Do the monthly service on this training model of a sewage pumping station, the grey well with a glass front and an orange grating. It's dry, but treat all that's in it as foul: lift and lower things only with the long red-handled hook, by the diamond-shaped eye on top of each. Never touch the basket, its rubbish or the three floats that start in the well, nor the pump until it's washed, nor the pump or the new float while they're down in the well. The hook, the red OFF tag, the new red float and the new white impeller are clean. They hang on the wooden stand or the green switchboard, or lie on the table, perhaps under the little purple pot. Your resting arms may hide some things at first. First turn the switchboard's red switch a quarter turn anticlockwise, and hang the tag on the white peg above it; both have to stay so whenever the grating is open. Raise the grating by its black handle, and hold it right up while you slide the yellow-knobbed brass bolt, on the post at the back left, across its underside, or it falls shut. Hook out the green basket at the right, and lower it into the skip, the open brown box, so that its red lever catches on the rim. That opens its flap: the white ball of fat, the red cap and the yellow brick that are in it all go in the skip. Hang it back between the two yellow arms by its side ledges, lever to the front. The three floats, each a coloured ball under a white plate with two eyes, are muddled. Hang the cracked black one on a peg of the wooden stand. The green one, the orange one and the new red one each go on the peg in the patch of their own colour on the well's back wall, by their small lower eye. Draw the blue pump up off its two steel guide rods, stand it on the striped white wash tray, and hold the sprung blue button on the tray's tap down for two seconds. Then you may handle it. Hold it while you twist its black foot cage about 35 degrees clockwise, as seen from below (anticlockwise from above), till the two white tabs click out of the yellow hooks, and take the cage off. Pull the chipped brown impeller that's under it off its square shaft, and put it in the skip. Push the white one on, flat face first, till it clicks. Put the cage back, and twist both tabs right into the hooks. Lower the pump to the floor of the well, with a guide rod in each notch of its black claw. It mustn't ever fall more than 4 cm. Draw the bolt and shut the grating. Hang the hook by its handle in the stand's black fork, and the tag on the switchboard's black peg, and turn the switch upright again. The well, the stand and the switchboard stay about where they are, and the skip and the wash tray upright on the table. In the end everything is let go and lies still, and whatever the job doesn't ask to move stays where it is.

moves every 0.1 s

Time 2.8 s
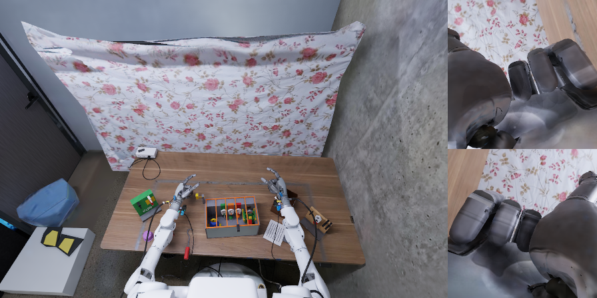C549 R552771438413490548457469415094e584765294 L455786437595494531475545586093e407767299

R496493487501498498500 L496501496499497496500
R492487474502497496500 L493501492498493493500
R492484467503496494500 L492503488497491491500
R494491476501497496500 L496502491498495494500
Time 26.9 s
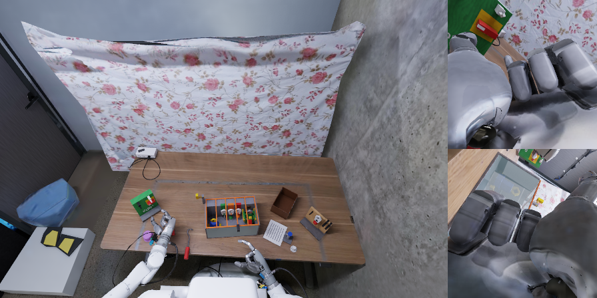C549 R510795339402501518482487402094e581759234 L399799394434479572573505568053e376742263

L515507495483498494500
L512508496483499493500
L511506498483500493500
L508505499484502493500
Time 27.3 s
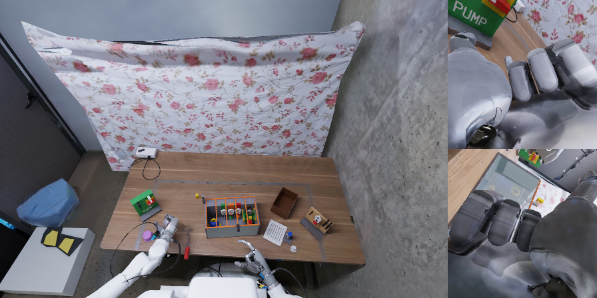C549 R510795339402501518482487402094e581759234 L404806391431506572572517567056e373736267

L507503501484503493500
L505503502485503492500e497495510
L504503502485503492500e499499510
L502503502485503491500
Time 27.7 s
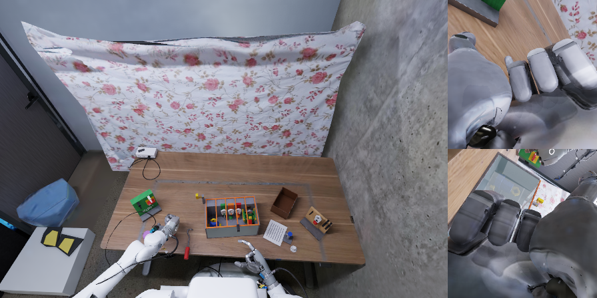C549 R510795339402501518482487402094e581759234 L408810388438535570578524557056e371732272

L500502503486504490500
L498502503487504490500
L498503502486504490500e500501518
L499504501486504489500e502506520
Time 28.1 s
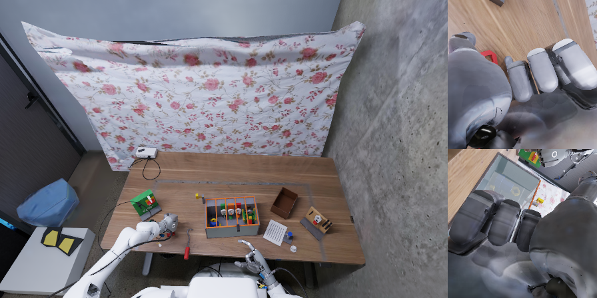C549 R510795339402501518482487402094e581759234 L409813387450558564586523546056e371730280

L502504501487503487500
L500504501487503487500
L500505499486503488500
L500504498486503488500e505507527
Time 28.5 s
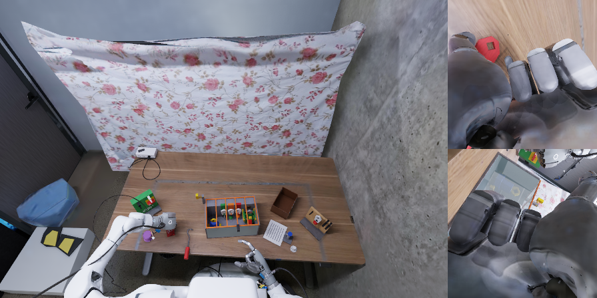C549 R510795339402501518482487402094e581759234 L410815386463576554591517538056e371730288

L502504497487503486500e507508527
L504503498488502485500
L503504497487502486500
L502506498491502490500
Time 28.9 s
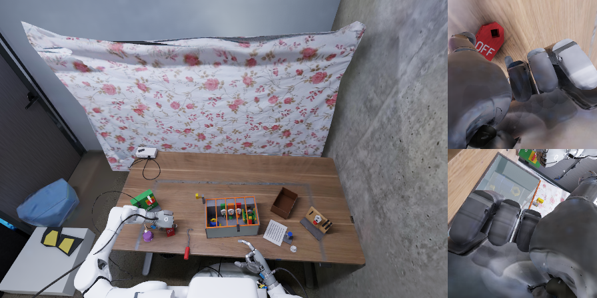C549 R510795339402501518482487402094e581759234 L412817384483591538595505531056e375732299

L502507501495501495500
L501508499497500497500
L502508499497500496500e501497508
L501508498498500497500e501496508
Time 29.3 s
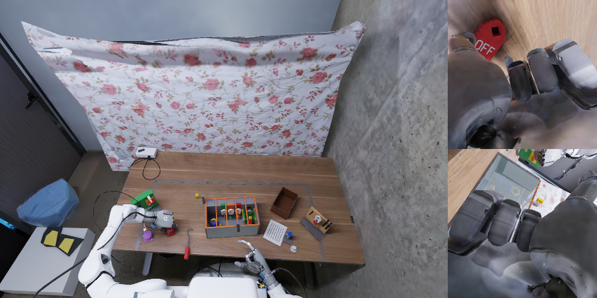C549 R510795339402501518482487402094e581759234 L413820383489593534595501530056e376732303

L499507498498500498500
L500504498
hold
hold
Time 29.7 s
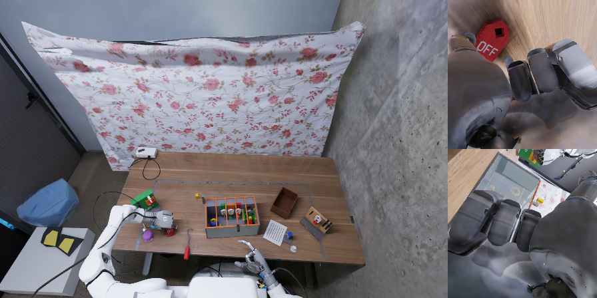C549 R510795339402501518482487402094e581759234 L412821383490594532595500530056e376732305

hold
L502504501500501500500
L502508501
L502509500500502500500
L501508500
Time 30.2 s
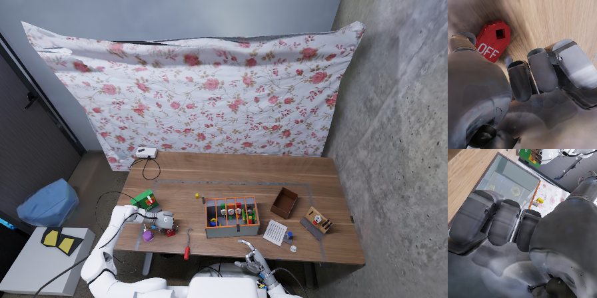C549 R510795339402501518482487402094e581759234 L413824383490594533596500529056e377733306

L501507500
L501507500e500496504
L501506500e499495504
L498504499
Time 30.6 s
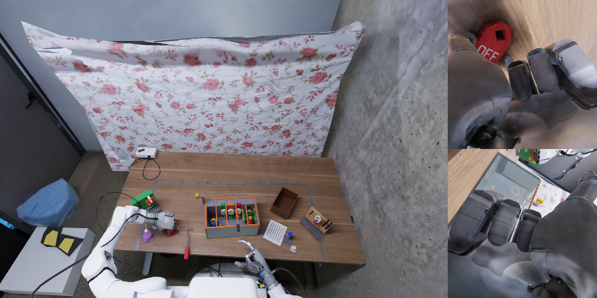C549 R510795339402501518482487402094e581759234 L413826383491594533596500528056e377733307

L498502499
hold
hold
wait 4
L500500500500500500476
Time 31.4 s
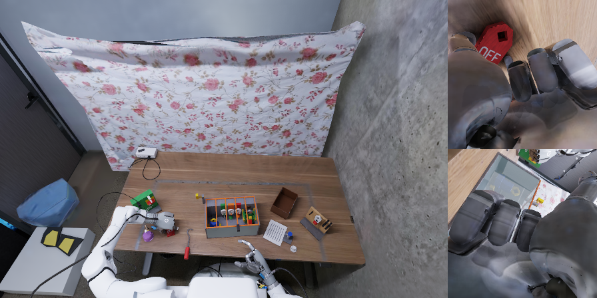C549 R510795339402501518482487402094e581759234 L413826383490594533596500528051e377733307

L500500500500500500476
L500500500500500500490
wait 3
L500500500500500500506
hold
L500492500
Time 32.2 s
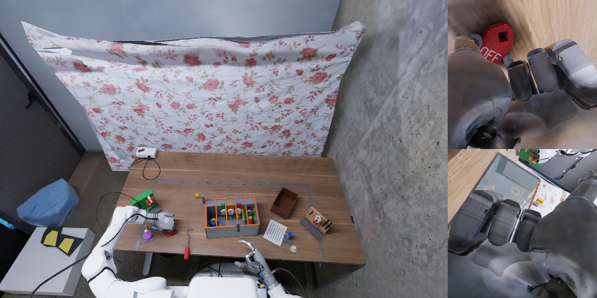C549 R510795339402501518482487402094e581759234 L413826383490594533596500528041e377732307

L500485500
L500480501
L501480501
L501487501
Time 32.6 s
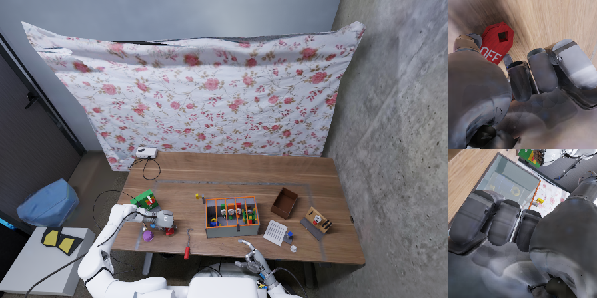C549 R510795339402501518482487402094e581759234 L413820383490594532596500529041e375729306

L501495501
hold
hold
L494488502507499504500
L487477504514497508500
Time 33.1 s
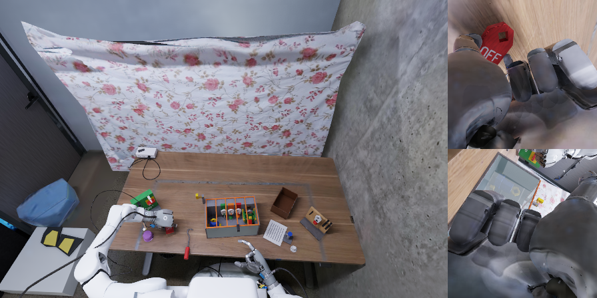C549 R510795339402501518482487402094e581759234 L413817384489593536596500530041e374728304

L482474503517497511500
L484479500516497511500
L488483498516497511500e495483459
L490484499517497511500
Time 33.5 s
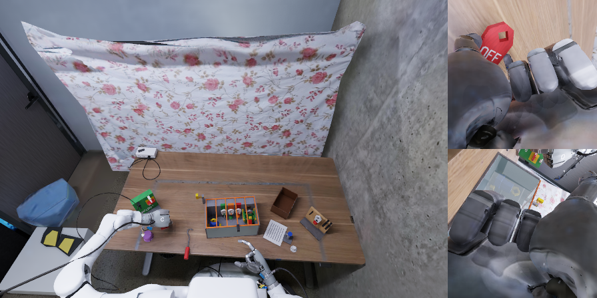C549 R510795339402501518482487402094e581759234 L407808386476581554594505535041e369715290

L490480503520495512500e502532442
L487476504523494513500e505541436
L488475503524493511500e508539438
L493480503520494508500
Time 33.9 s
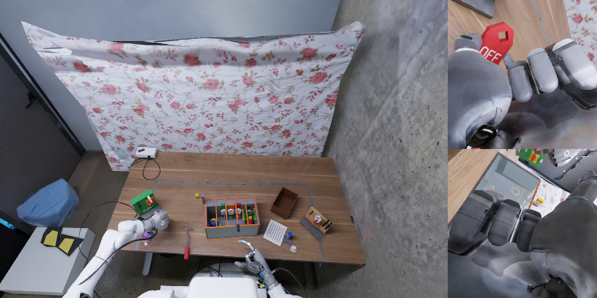C549 R510795339402501518482487402094e581759234 L402801389460555573590508543041e370728269

L499489503518496508500
L499493503517497509500
L502497501516497508500
L503499501516497507500
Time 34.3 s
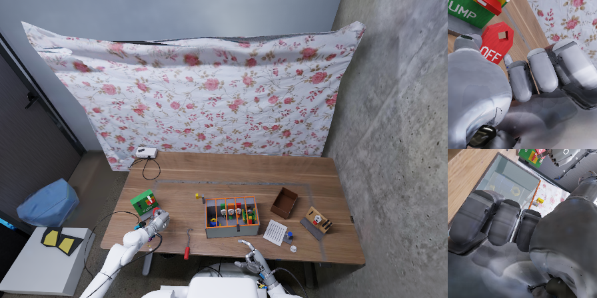C549 R510795339402501518482487402094e581759234 L400796392450528582586507550041e373734258

L503502501516496507500
L503503501516496508500
L503504502516497508500
L502505503516497507500
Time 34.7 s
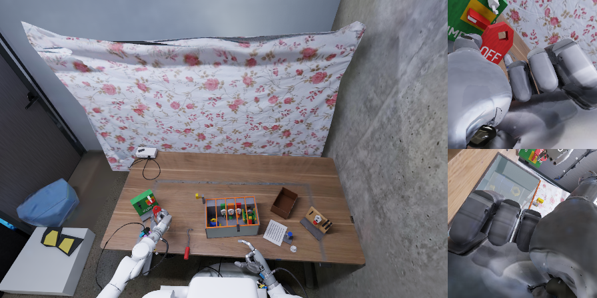C549 R510795339402501518482487402094e581759234 L400794395444500583583504556041e377740253

L498505504516497507500
L498505504516497507500
L495504505516496508500
L494503506516496508500e506516517
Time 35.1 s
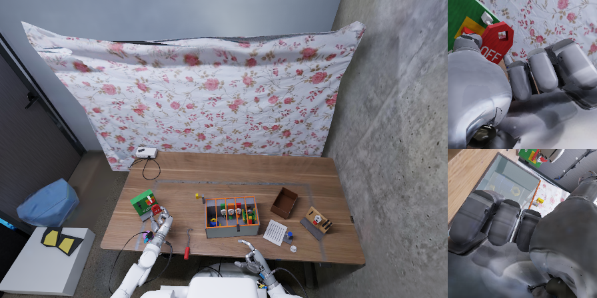C549 R510795339402501518482487402094e581759234 L399793396442476578581500559041e382748253

L493504507509498505500e497504521
L495506508503500502500
L495503507
L495501506e492494513
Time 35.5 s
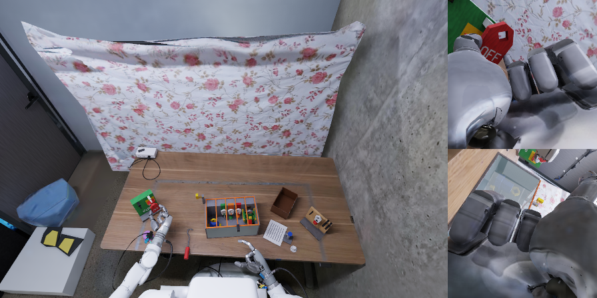C549 R510795339402501518482487402094e581759234 L396794399441467574579497561041e382749260

L495501506501500501500e490491515
L496501506
L497503505
L498502503
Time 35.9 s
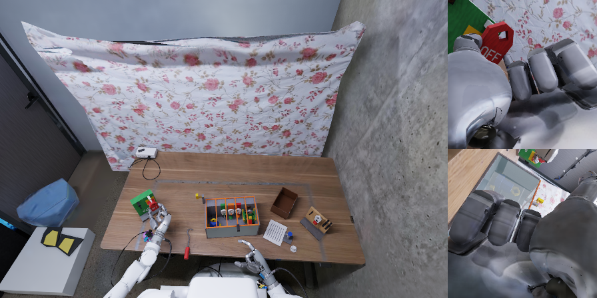C549 R510795339402501518482487402094e581759234 L395794402442466574579497561041e379747264

Le497497505
Le497496504
hold
hold
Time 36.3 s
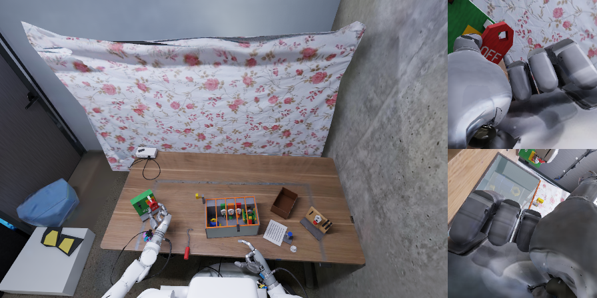C549 R510795339402501518482487402094e581759234 L395794402442466574579497561041e379746265

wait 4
L497500503500502501500
L494500506499504501500
L491500508498503500500
L491500509e493492512
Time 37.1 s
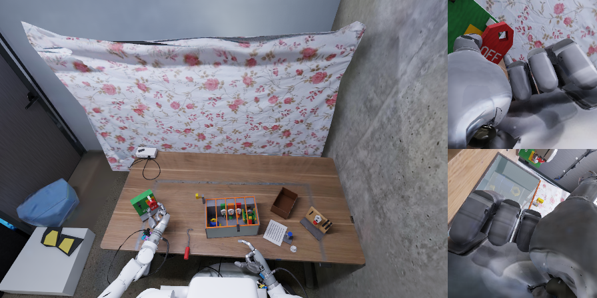C549 R510795339402501518482487402094e581759234 L393795403445467577581499558041e378745266

L494499507e494493511
L497501505
L497502504
L496502505
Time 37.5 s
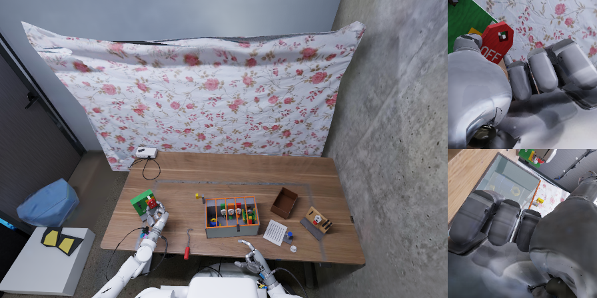C549 R510795339402501518482487402094e581759234 L391795406445467577582499558041e377744269

L496504505
L497506504
L498505503e498499508
L500502501e497496507
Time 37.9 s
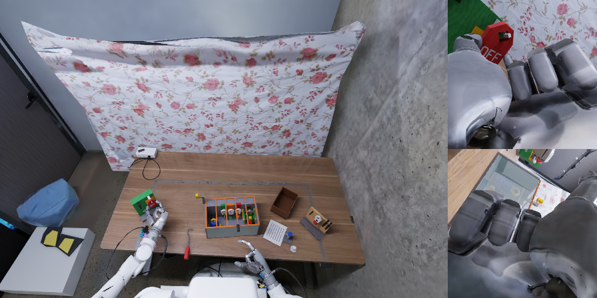C549 R510795339402501518482487402094e581759234 L390797408445467577581498558041e377745271

hold
hold
hold
hold
hold
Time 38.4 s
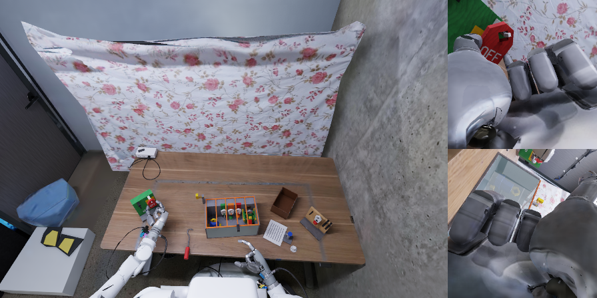C549 R510795339402501518482487402094e581759234 L390797408445467577582499558041e377744272

L500500500500501500527
L500500500500501500527
L499501500500500501514
hold
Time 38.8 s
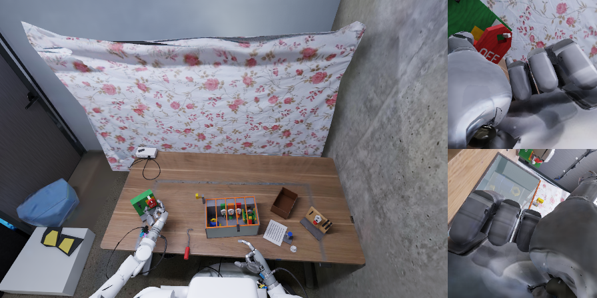C549 R510795339402501518482487402094e581759234 L390797408445467577582499557060e377744272

hold
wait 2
L511500489500500499500
L521499478
L521500480
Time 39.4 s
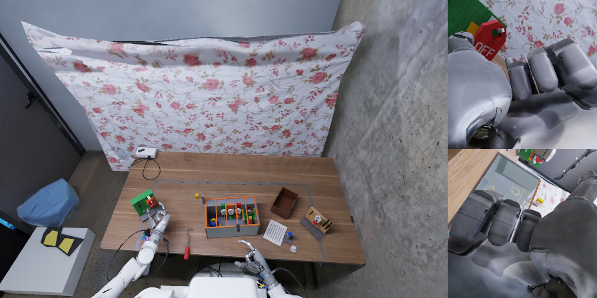C549 R510795339402501518482487402094e581759234 L393796404445467576581498558060e376743270

L522496489496498492500
L526489496494495485500e494489499
L534482500494495482500
L534483501494496482500
